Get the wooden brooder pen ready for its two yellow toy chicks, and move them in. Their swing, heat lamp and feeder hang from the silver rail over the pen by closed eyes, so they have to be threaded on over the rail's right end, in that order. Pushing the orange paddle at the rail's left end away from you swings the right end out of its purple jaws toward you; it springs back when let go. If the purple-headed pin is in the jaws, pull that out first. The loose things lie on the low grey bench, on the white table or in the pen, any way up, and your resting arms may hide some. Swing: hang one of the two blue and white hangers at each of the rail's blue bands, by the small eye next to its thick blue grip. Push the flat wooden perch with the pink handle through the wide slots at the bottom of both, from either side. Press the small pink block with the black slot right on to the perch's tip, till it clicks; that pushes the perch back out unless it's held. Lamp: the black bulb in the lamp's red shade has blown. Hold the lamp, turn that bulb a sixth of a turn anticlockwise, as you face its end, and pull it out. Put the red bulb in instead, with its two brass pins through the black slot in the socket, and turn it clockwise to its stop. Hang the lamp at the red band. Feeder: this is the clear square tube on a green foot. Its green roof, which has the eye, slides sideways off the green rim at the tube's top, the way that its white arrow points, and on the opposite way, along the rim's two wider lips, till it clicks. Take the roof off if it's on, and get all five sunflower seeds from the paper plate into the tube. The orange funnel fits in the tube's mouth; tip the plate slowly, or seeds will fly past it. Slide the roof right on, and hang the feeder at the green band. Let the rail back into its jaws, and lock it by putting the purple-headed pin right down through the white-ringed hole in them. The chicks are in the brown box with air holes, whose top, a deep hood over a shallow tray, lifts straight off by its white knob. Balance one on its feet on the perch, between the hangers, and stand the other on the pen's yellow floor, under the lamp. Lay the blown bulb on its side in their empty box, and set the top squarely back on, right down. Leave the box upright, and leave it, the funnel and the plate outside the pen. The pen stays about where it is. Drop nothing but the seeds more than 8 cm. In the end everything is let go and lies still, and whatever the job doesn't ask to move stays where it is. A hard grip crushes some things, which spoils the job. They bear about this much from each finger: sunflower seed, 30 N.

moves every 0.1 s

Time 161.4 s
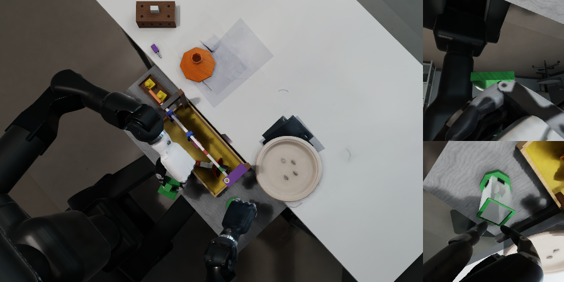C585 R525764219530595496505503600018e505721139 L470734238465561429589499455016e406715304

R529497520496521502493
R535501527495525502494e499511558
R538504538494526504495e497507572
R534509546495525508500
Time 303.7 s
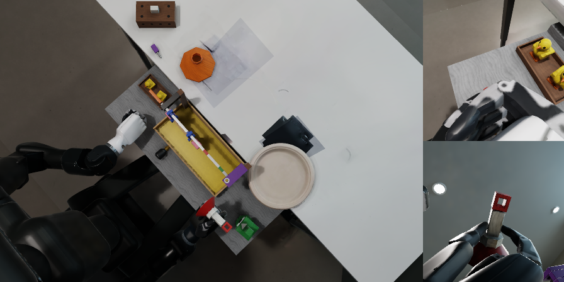C585 R503726219516405527585527546017e432764154 L432781300477575562594500535027e358759260

L506514493499495499490e511510467
L501518494498497500490
L499518495
L500508499500500499514
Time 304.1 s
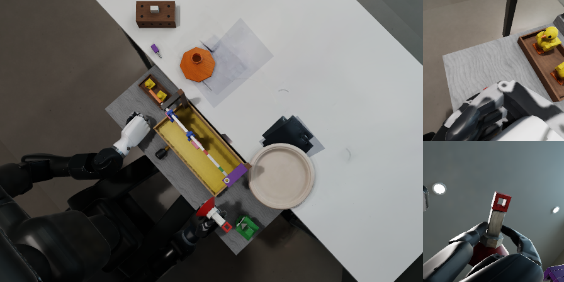C585 R503726219516405527585527546017e432764154 L433787298475576560592500538027e360761253

L500503499
hold
L500500500500500500494
L500500500500500500493
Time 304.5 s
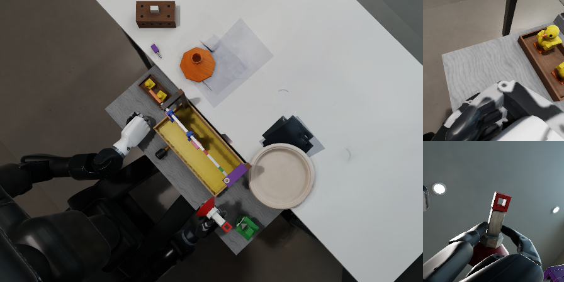C585 R503726219516405527585527546017e432764154 L433787298476576560592500538030e360761252

hold
hold
hold
hold
L500500500500500500520
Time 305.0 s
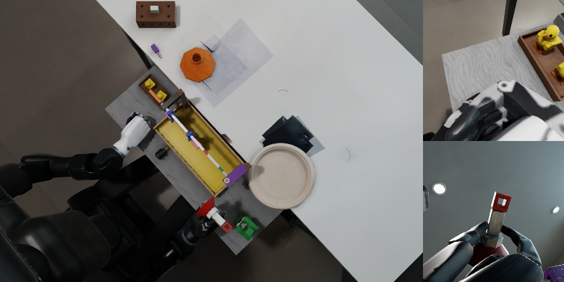C585 R503726219516405527585527546017e432764154 L433787298476576560592500538030e360761252

L500500500500500500520
L500500500500500500510
L500500500500500500505
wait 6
L503492494
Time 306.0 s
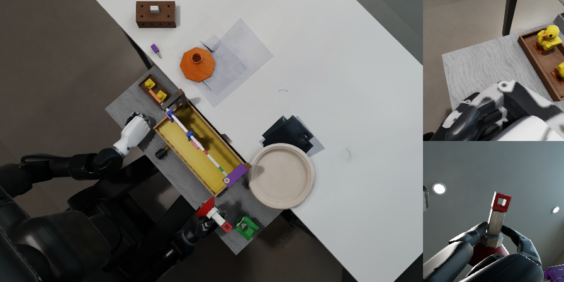C585 R503726219516405527585527546017e432764154 L433787298475576560592500538039e360761252

L506484487
L505484489491501497500
L503488494482501493500
L498489506479499491500e498498509
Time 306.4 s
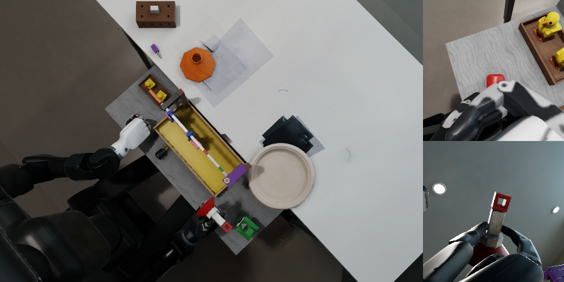C585 R503726219516405527585527546017e432764154 L434783293480587545593502537039e361761253

L496492513477499490500e494496517
L496494514477498489500
L495493517478498489500
L495495516477498490500e484486535
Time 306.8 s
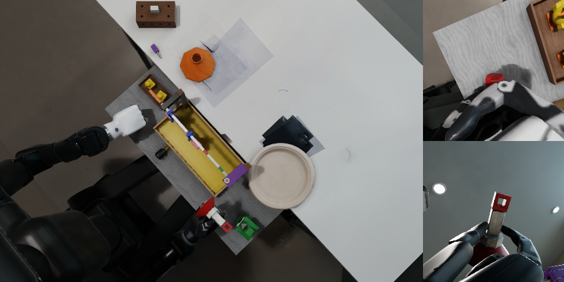C585 R503726219516405527585527546017e432764154 L434783294496600508593501536039e358759260

L493496518478498490500e480483538
L493497519479498491505
L492499517478499492505
L494499516478499492500
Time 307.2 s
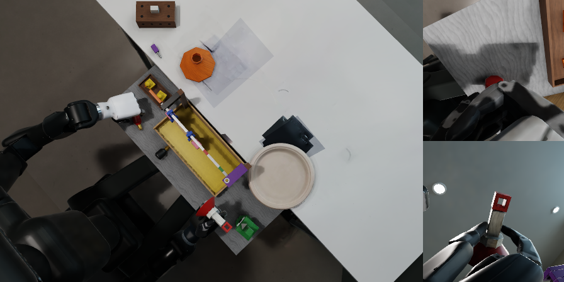C585 R503726219516405527585527546017e432764154 L433782298510596473593501537041e352753271

L494499516478499491500e484481526
L495499515479499491500e485481526
L492501516481499494500
L495501511486499495500
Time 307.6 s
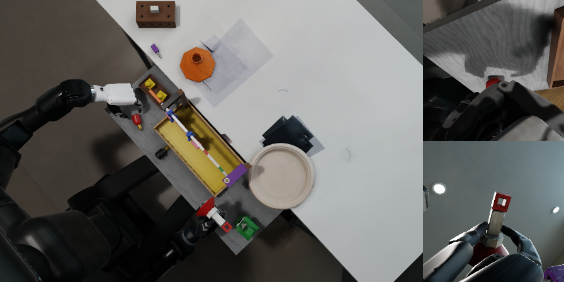C585 R503726219516405527585527546017e432764154 L431782302521581446593501537041e347748279

L497500509491499496500
L499499504495500498500e495491511
L500499503e495491510
L499500502
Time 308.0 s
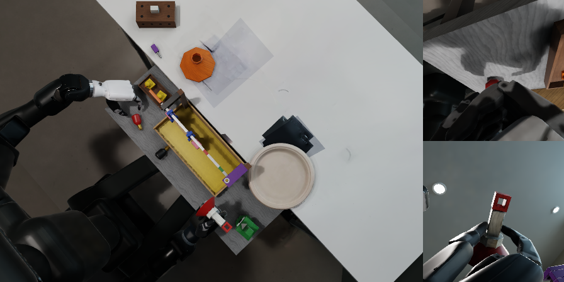C585 R503726219516405527585527546017e432764154 L431782303524577441593500538041e346746281

hold
hold
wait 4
L502506493503501501500
L505513487505501503500
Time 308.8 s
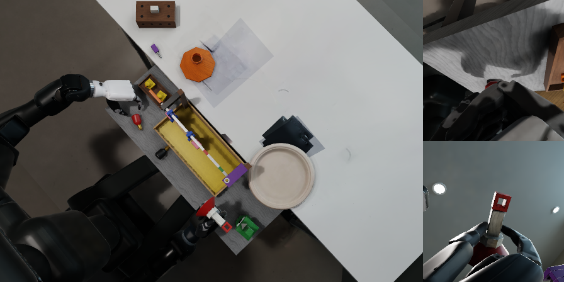C585 R503726219516405527585527546017e432764154 L431783303523579443593501538041e346746282

L506512485504501502500
L506511484502502501500e498500498
L503508490e496496503
L499507494
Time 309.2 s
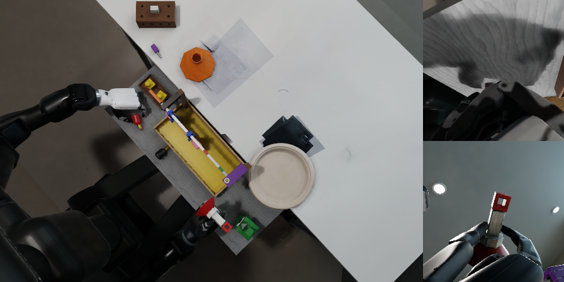C585 R503726219516405527585527546017e432764154 L433787298521581445593501536041e347746280

L499503499501500500490
L499501499501500500490
hold
hold
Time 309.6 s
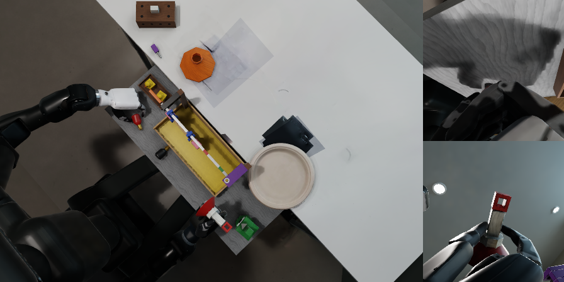C585 R503726219516405527585527546017e432764154 L433787298521581445593500537037e346746280

hold
hold
L500501499500500500466
L500501499500500500466
L500500500500500500478
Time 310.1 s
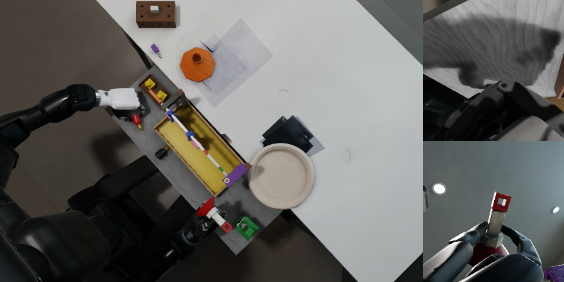C585 R503726219516405527585527546017e432764154 L433787298521581446593501537027e346746280

L500500500500500500478
L500500500500500500478
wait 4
R499499505503498501490 L500488501
R499498510506496503490 L500476502
R499495515510495505490 L502465498500502497490
R497493520513493507490 L504460494499504494490
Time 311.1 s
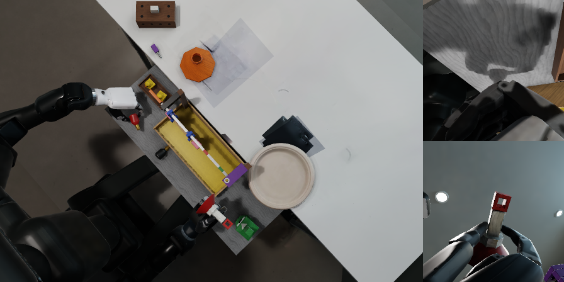C585 R503725222519404519581527551017e432764158 L433779297521580444594500535027e345744282

R497490524516491509490 L508453485498508488490e491487512
R496489527518490509490e509497525 L510448481498510484490e491487511
R496487529519490509490e511497526 L510447479500511483490
R499487528518491509490 L512447478501511482490
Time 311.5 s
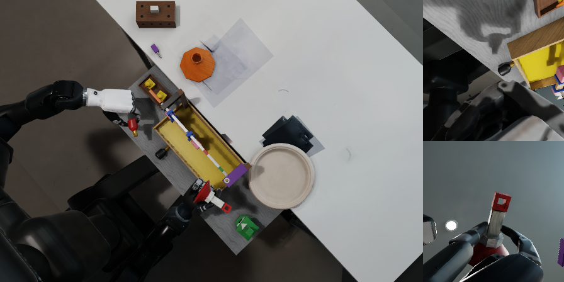C585 R502722231532405500570523568017e434763167 L437759288529573438595481523027e342741285

R501487526518492509490 L518447478508506481490
R500487527518491509490 L523448479515501480490
R501487528518491509490e514492528 L526452478519498480490e513510494
R502486528518492510490e517491526 L527457477522496480490e519515491
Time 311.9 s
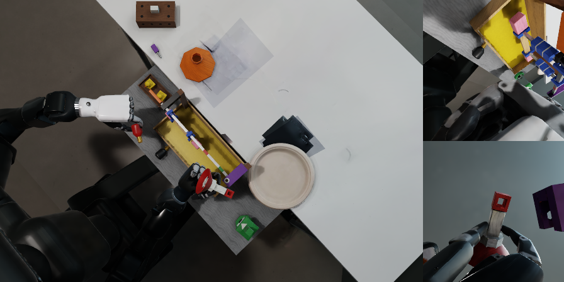C585 R503720240547414482558515580017e436760178 L445741282548576457587454516027e346744283

R504486524514493507490 L522467480518497484490
R504487519512494505490 L517474481512498487490
R502489518511495505490 L515478486512497489490
R502491517510496505490e514492516 L515478486512498489490
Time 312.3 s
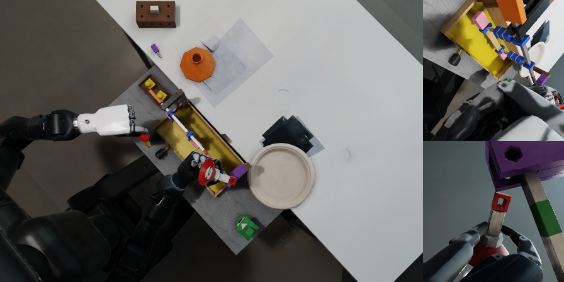C585 R505717247557422472552507585017e440757186 L452732277562575477578437508027e353750278

R501491516510495505490e517493513 L521471482517497486490
R503490515509496503490 L526464480522494482490
R506491513509496504490 L529460473523496481490
R504491517510495506490 L529461473523496481490
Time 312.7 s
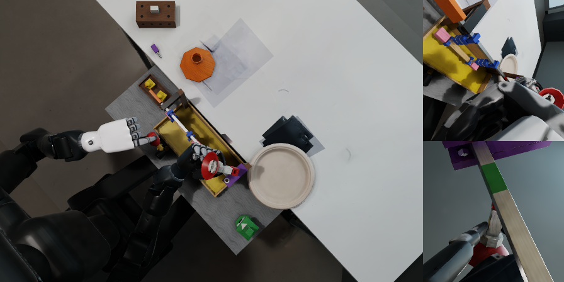C585 R507715252564431466547500588017e444754191 L461719272579561508562422491027e366756270

R502490517511495505490e514489516 L525468477519497484490
R501490516510495504490e517489514 L521476480514498488490
R502489512506497501490 L523475483517496488490
R504492507505498501490 L526470481521494486490e534501489
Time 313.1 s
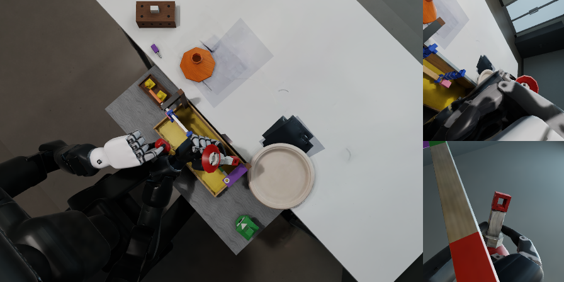C585 R507713257570439462542492591017e448750196 L469707266587539529547416473027e379759262

R501495504503498501490 L535470477524489491490e548497487
R500497502e513498499 L541471477525484495490
Re516499497 L541477478521483500490
R502496498 L538484481516483504490
